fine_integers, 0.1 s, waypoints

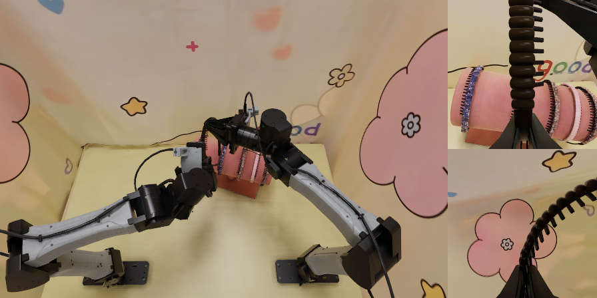R 323 4 381, 43 90 -7, -18 1 -98, 6. L 248 12 315, 88 -30 -37, -21 -94 26, 8. Camera -98 -22 912, 54 -2 -84, -1 -100 2
32296,369,38114,-15637,4963,-2064,623,24849,1174,31483,23575,-557,15195,759

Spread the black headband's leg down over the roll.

32136,546,38244,-15676,4943,-2109,0,25148,851,31627,23547,-530,15103,0
